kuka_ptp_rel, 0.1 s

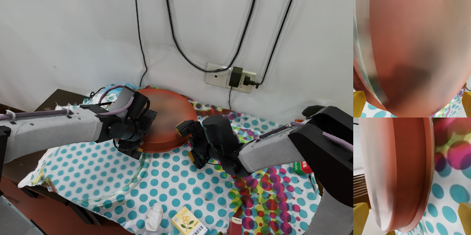R joints 37 103 40 29 -5 86, 341 -31 61, 60 57 -56, -41 -39 -83, 90. L joints -33 94 57 -19 -4 -97, 346 100 95, 51 -23 -83, 75 -35 56, 94. Camera -97 -6 674, 66 1 -75, 1 -100 0

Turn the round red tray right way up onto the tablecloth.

R: PTP_REL {A1 0.15, A2 1.40, A3 1.41, A4 -0.06, A5 0.12, A6 0.09}
R: GRIP(89.7)
L: PTP_REL {A1 -0.03, A2 0.06, A3 -0.07, A4 -0.08, A5 0.07, A6 -0.03}
